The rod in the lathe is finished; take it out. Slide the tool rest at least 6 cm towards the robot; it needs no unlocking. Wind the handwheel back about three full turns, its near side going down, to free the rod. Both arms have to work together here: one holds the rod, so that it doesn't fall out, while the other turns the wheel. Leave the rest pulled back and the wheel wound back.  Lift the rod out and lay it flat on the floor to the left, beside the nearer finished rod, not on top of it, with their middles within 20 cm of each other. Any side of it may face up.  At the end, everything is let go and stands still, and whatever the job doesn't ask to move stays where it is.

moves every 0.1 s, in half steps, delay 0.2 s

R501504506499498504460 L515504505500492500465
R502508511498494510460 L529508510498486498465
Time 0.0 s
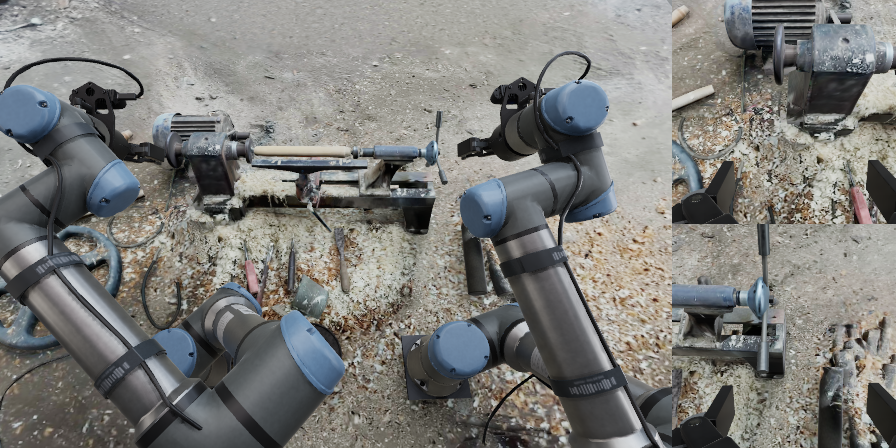C560 R581662389498588547600500504087 L396663383498588547600500503087

R506518528496488522460 L570522525497466495465
R508526538493482531460 L599532537493452494480
R512530550492478539460 L625540546493442492494
R510530549492478539460 L621538546493442492500
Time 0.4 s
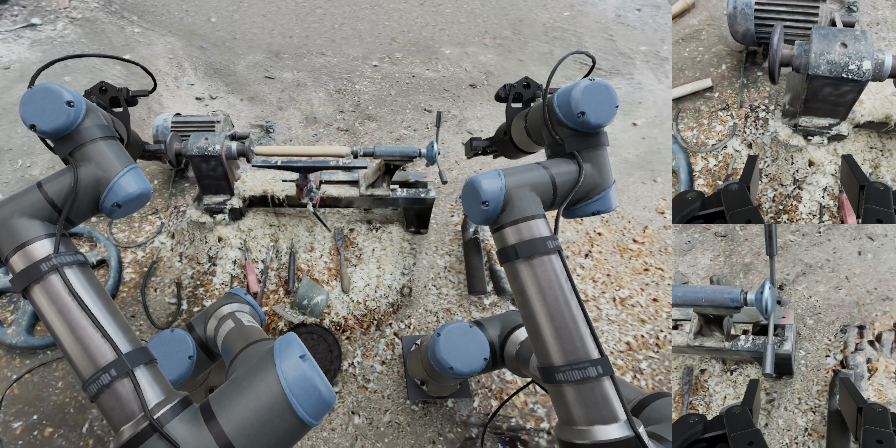C560 R582665393485588544599511510045 L406666387492589544598498521052

R512528550492478539469 L622536544495442493500
R511528547492480537484 L622536544493442494500
R513528548492478539494 L622536544493442494500
R511530547492478537500 L621536546493442492500
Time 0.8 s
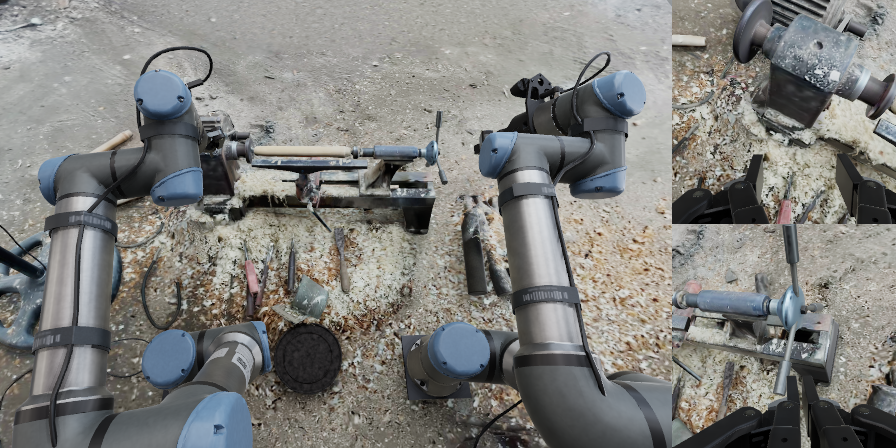C560 R584670401458583536591536522000 L428673395481592535584496555052

R509530547492478539500 L622536544493442492500
R503532544492478537500 L624536544493442492500
R496534540492478539500 L624536544493442494500
R490536537492478537500 L624538544493442494500
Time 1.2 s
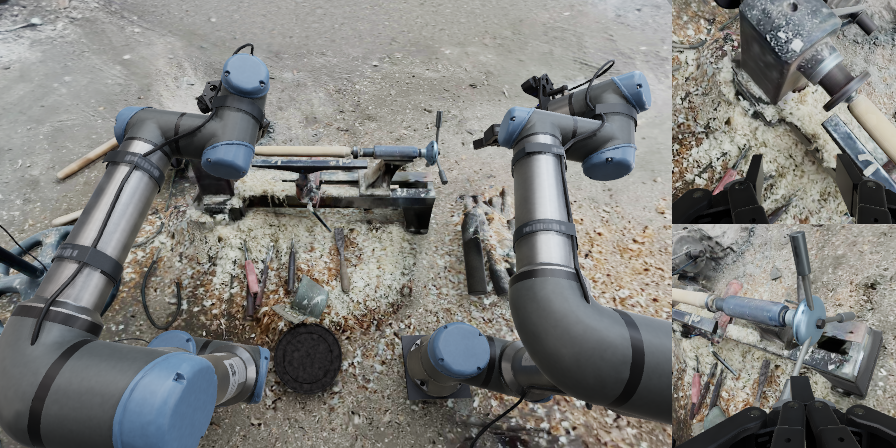C560 R585676409435572524575558531000 L450680403475594523558496581052

R485538534492480539500 L616548540493442494500
R481540531492480539500 L611558535493442492500
R480536527493482533500 L586564526495450493500
R483530523494484527500 L568564518495458495500
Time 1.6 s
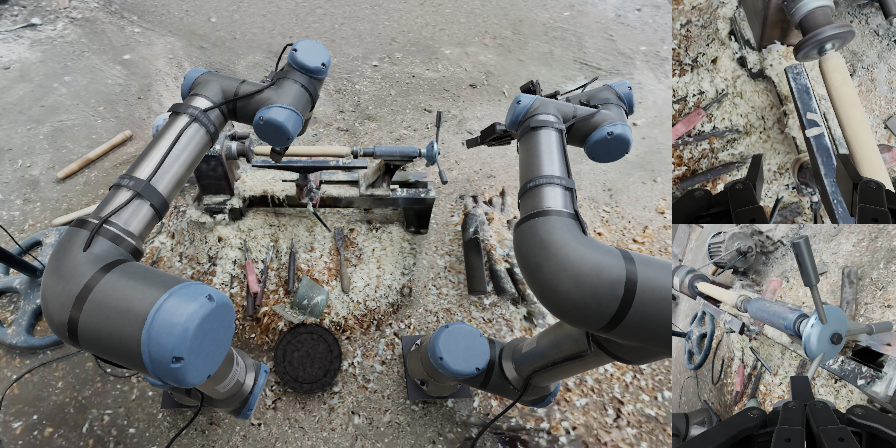C560 R583683415417555511554576536000 L472688410472596509525498597052

R489518514496490518500 L537548510496472497500
R492512511498494512500 L527532508498482498500
R497504505 L512512502500492500500
R499502504 L506506501
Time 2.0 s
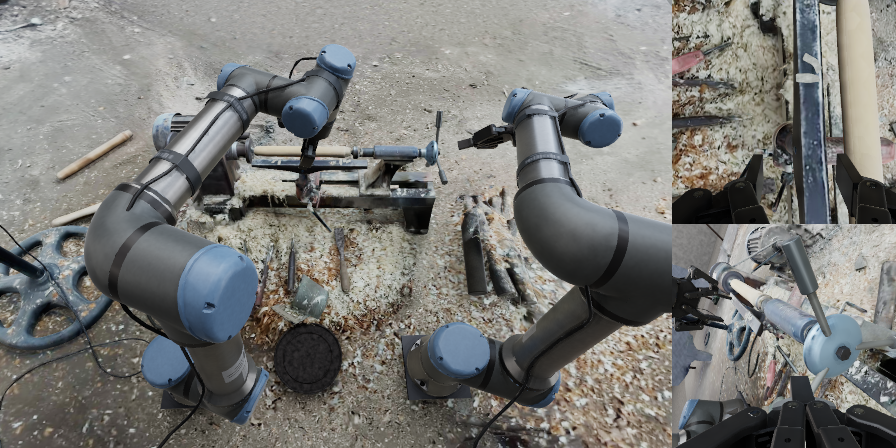C560 R580687418410543503541583538000 L481697412474597501505500600052

hold
hold
hold
L500504502
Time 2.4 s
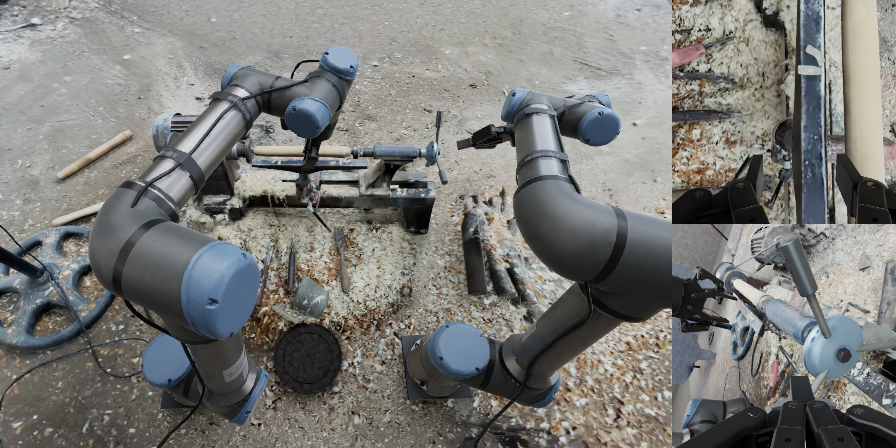C560 R580687419410543502540583538000 L481698412474596501503500600052

L501508504
L501516504
L500522502
L500524500
L500522500
L500520500
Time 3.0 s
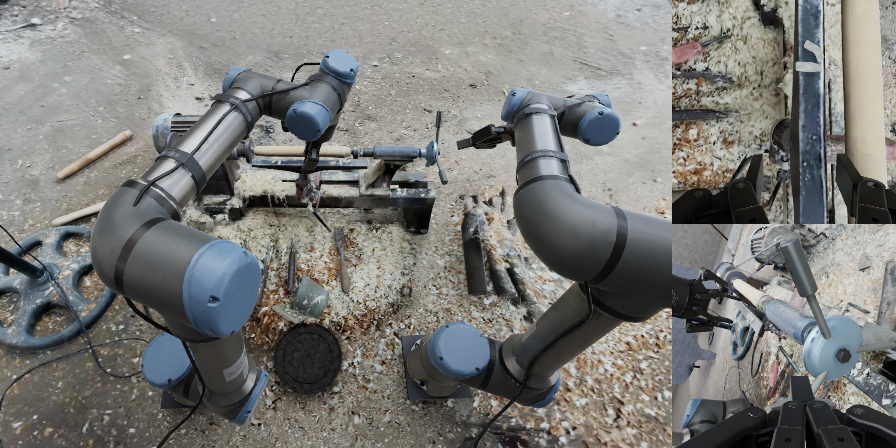C560 R580687419410543502540583538000 L482701413474596501503500600052

L498518498
L499514496
L499512494
L500508488
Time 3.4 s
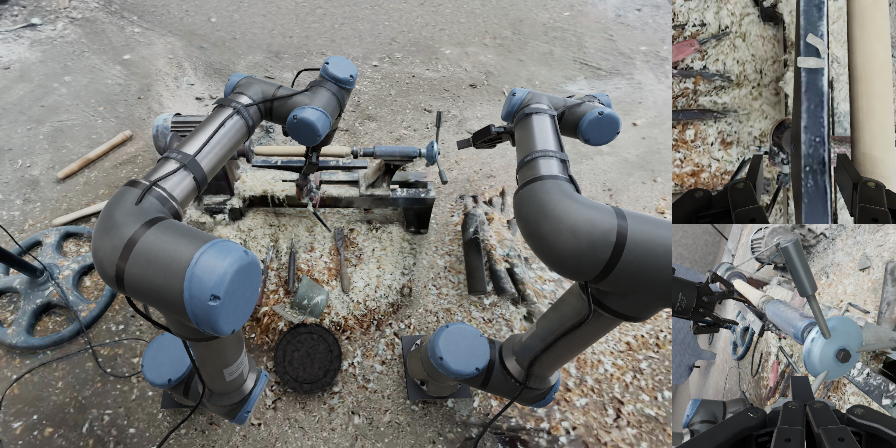C560 R580687419410543502540583538000 L482704413474596501503500600052

L500506482
L499502473
L497500465
L494498448
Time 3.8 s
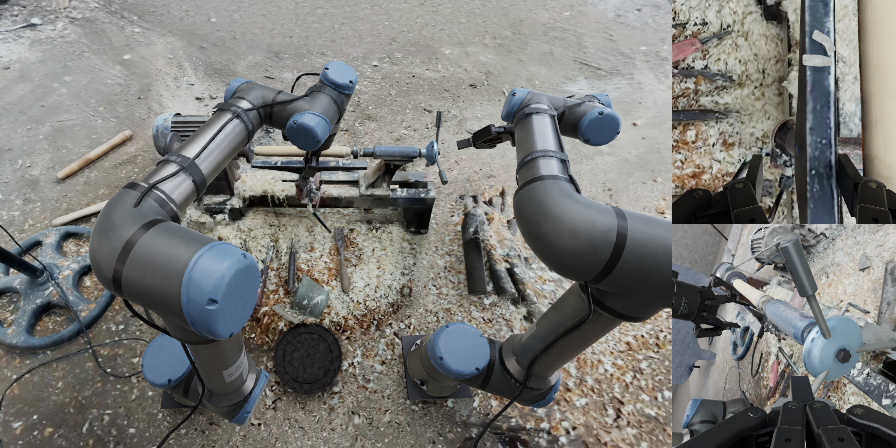C560 R580687419410543502540583538000 L481706410474596501503500600052

L493496435
L493496427
L493494427
L493496443
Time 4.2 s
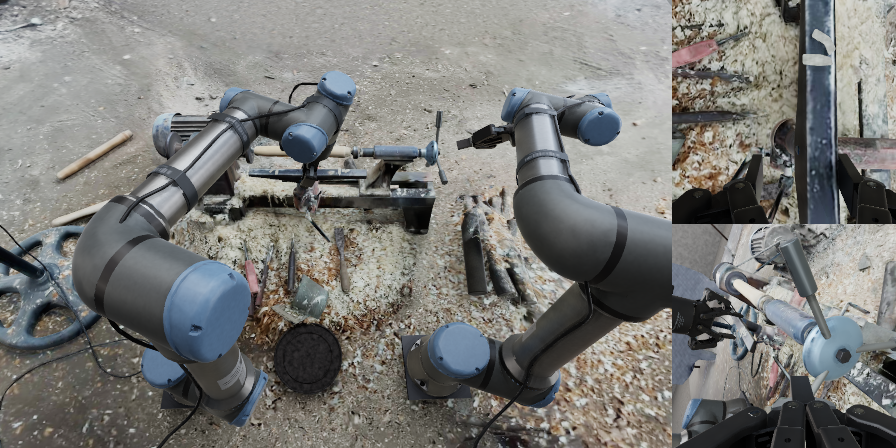C560 R580687419410543502540583538000 L480705401474596501503500600052

L496496460
L499498484
L500500490
hold
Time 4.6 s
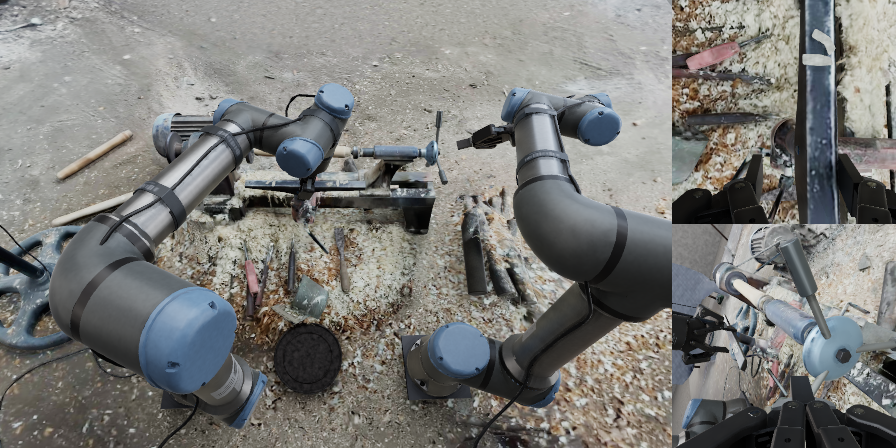C560 R580687419410543502540583538000 L479704393474596501503500600052

hold
L500484500500498502500
L499470504499498504500
L501448527500500510500
L501442545501500516500
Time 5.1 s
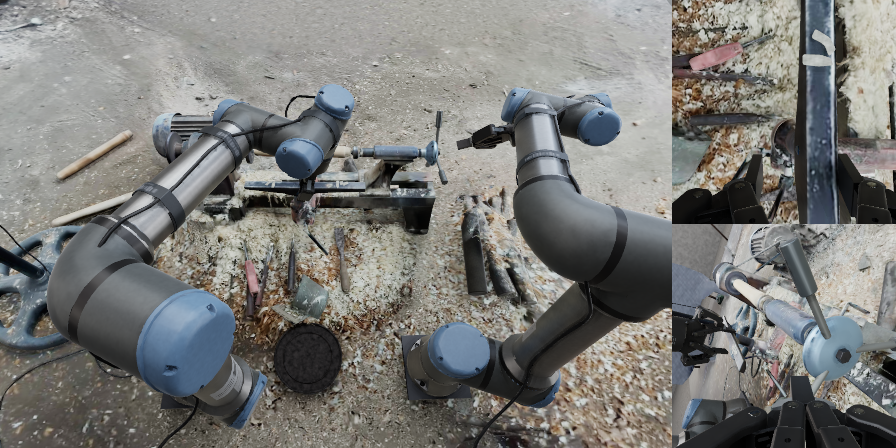C560 R580687419410543502540583538000 L479702393473596501502500600052

L500458580502500521500
L498482600502500521500
L498498616500500520500
L498496616500500520500
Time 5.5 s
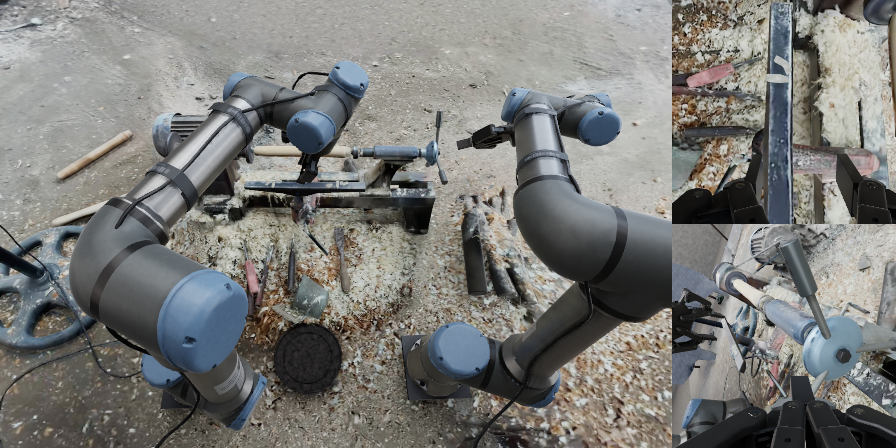C560 R580687419410543502540583538000 L479695405462592501503500600052

L497512602500500518500
L497528585501500516500
L498550549500500510500
L499558522
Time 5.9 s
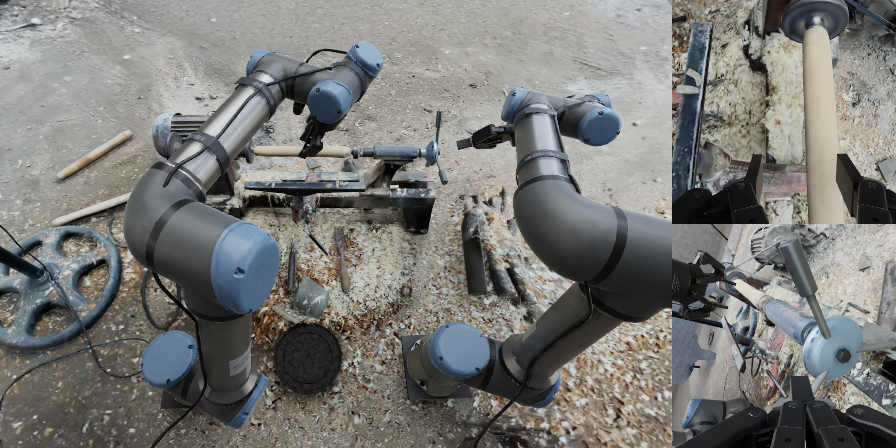C560 R580687419410543502540583538000 L479696423451587502503500600052

L500550502
L500536500
L500516500
L500508500
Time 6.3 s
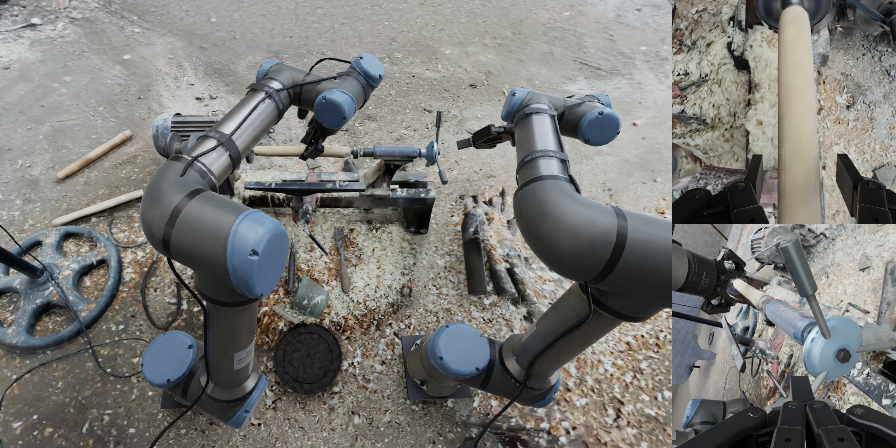C560 R580687419410543502540583538000 L479705426450586502503500600052

hold
hold
R492502500 L500500500500500500460
R485502501 L500500500500500500460
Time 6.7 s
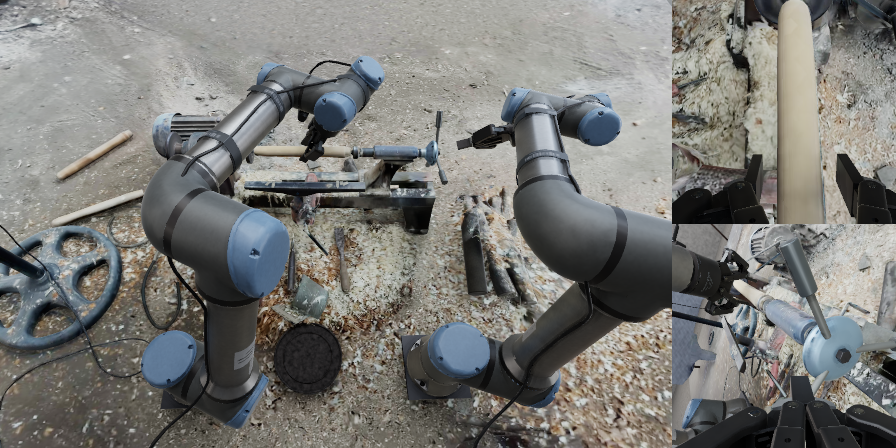C560 R580687419410543502540583538000 L479706426450586502503500600052

R465504501 L500500500500500500460
R453504500 L500500500500500500462
R442508496 L500500500500500500470
R445508491 L500500500500500500470
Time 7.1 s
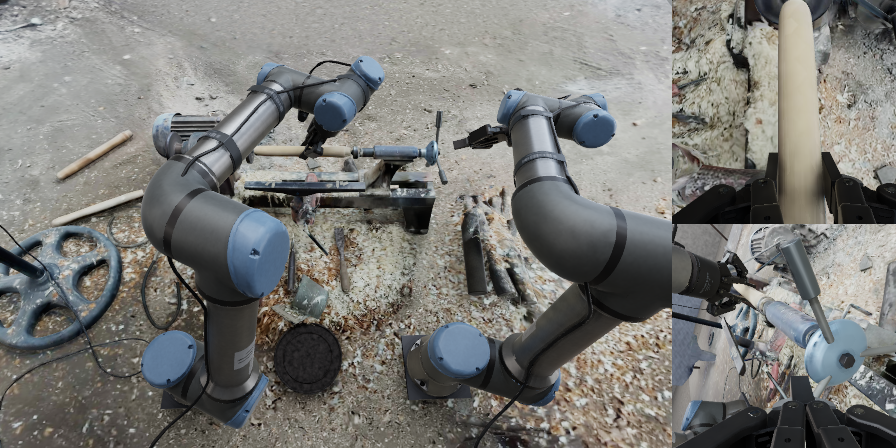C560 R575688419410542502540583538000 L479706426450586501503500600030

R453506488 L500500500500500500470
R464504488
R480506486
R492510482
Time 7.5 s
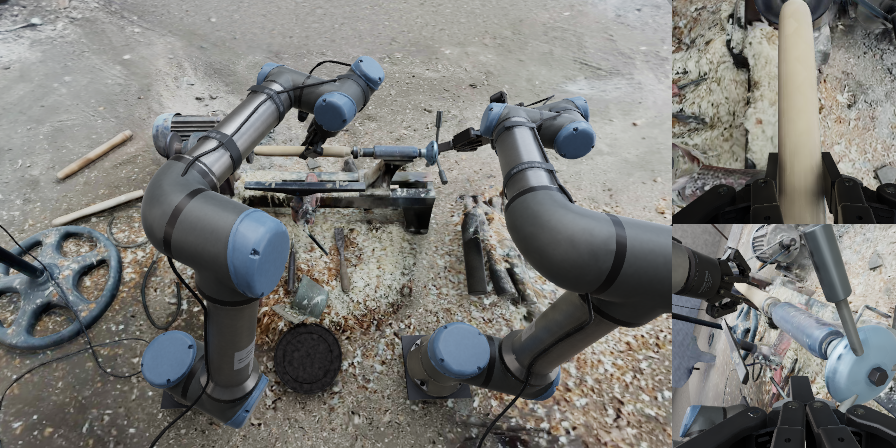C560 R567690418410543502540583538000 L479706426450586501503500600030

R498528469
R500544459
R502578462
R501600474
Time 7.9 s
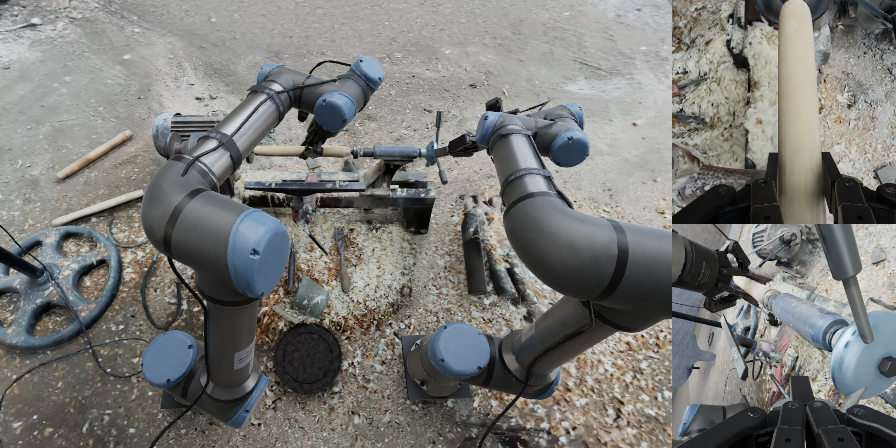C560 R566694413409542502540584538000 L479706426450586501503500600030

R503614513
R503608544
R505578585
R501550602
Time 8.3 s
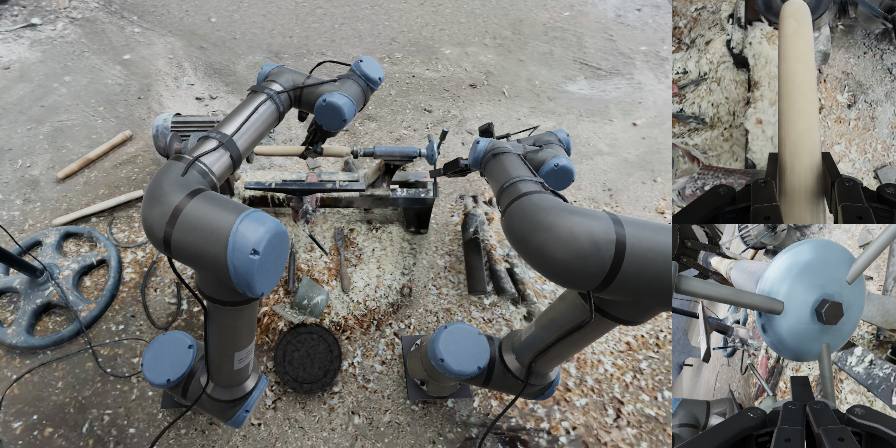C560 R567712413410542503540583538000 L479706426450586501503500600030

R501500615
R500470610
R499424585
R499404563
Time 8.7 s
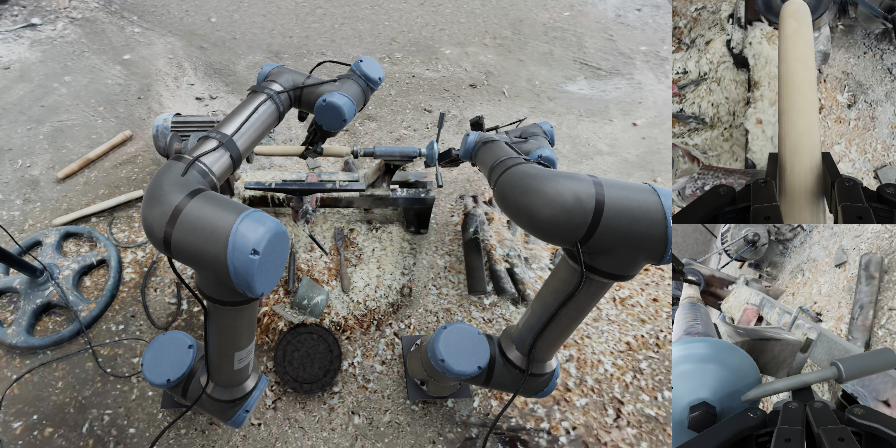C560 R567716432410543503540583538000 L479706426450586501503500600030

R497388516
R497382487
R495402438
R496420413
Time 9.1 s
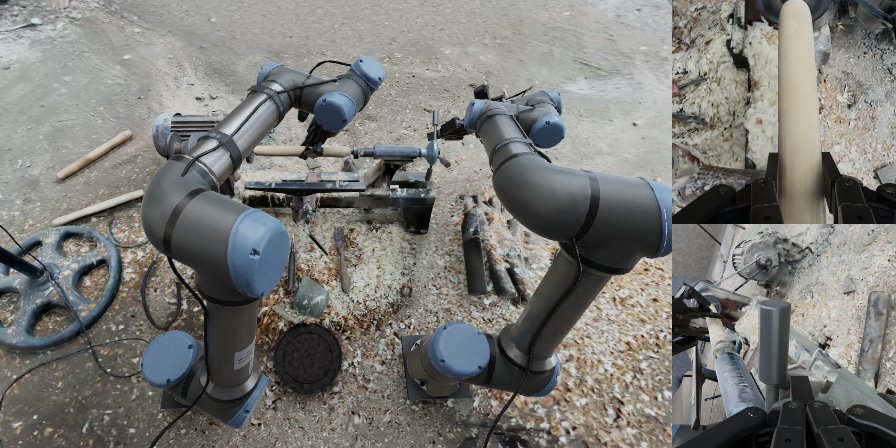C560 R567698438409542502540584537000 L479706426450586501503500600030

R497466387
R496496383
R497546395
R500574412
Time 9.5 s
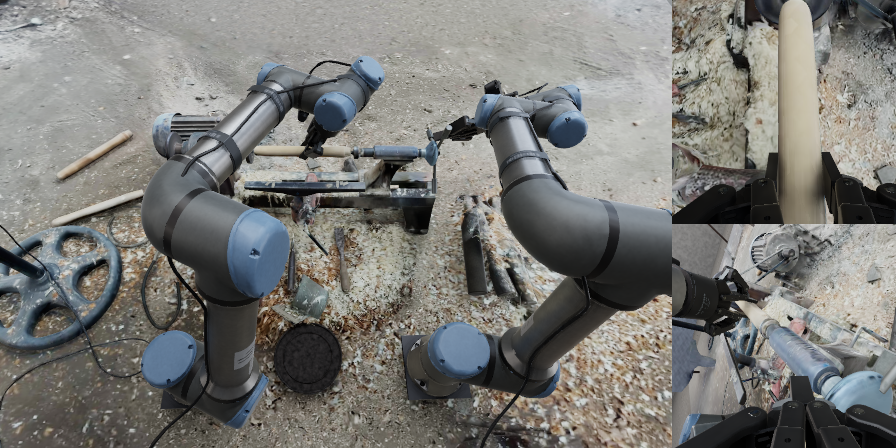C560 R566689421409542502540584537000 L479706426450586501503500600030

R502604453
R502612482
R503608533
R503598562
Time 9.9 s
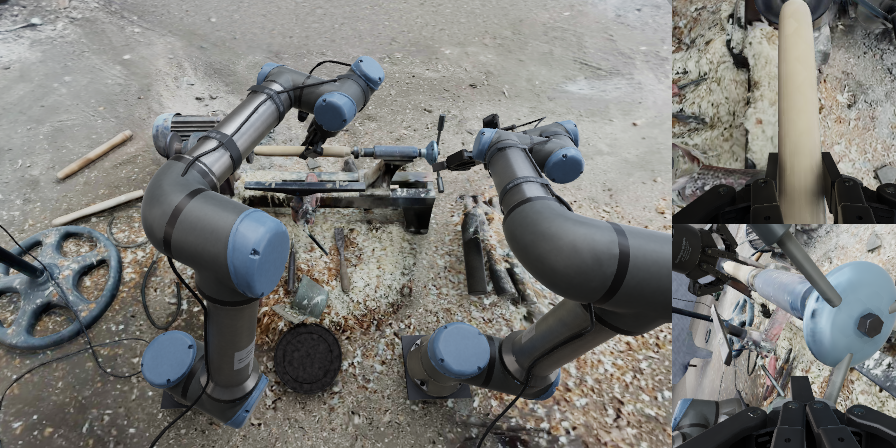C560 R566705410410542503540583538000 L479706426450586501503500600030

R502562597
R502532611
R501480613
R501452604
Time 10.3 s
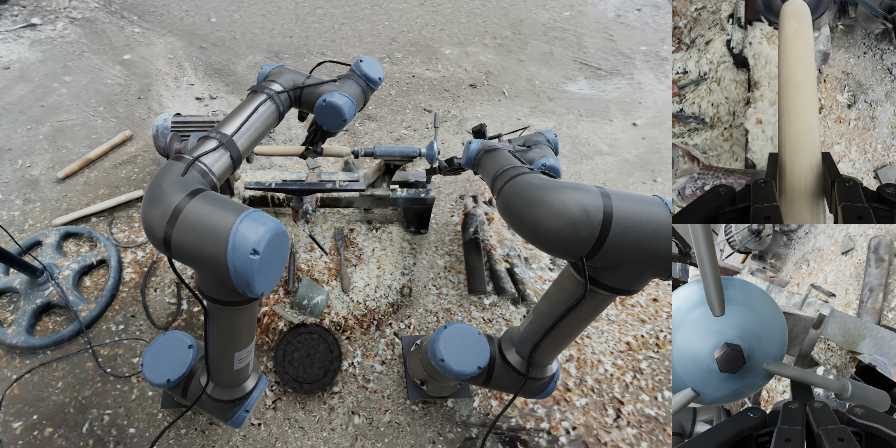C560 R567718425410543502540583538000 L479706426450586501503500600030

R498412571
R497396546
R495386495
R495384466
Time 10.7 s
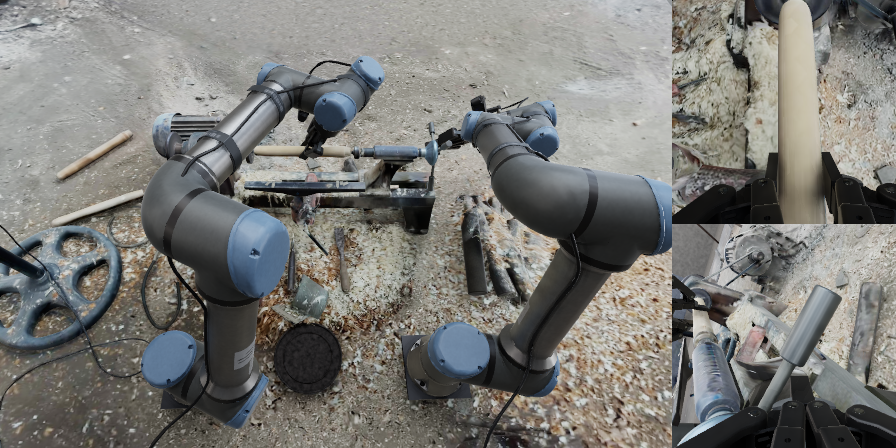C560 R567706439410543502540584537000 L479706426450586501503500600030

R496412422
R496436401
R497488385
R497516385
